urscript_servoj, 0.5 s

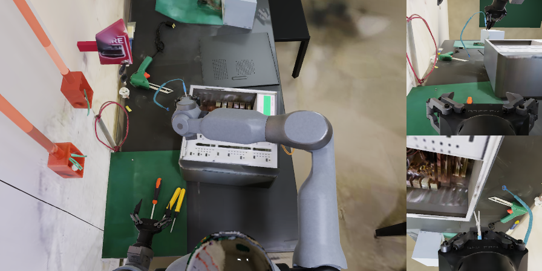R joints -143 -88 95 79 -35 0 -58, 675 83 221, 74 6 -67, -7 100 1, 7. L joints 135 -77 -36 -135 -11 -5 3, 299 206 116, 94 -18 -27, -19 -98 1, 102. Camera 9 33 1236, 44 -1 -90, -4 -100 -1
servoj([-2.5039, -1.5368, 1.6497, 1.3858, -0.6038, 0.0019, -1.0073]) # right
rq_move(236) # right
servoj([2.3633, -1.3511, -0.6359, -2.3575, -0.1867, -0.0958, 0.0568]) # left
rq_move(0) # left

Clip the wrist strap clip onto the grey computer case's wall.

servoj([-2.5069, -1.5467, 1.6439, 1.3906, -0.6120, -0.0123, -1.0145]) # right
rq_move(255) # right
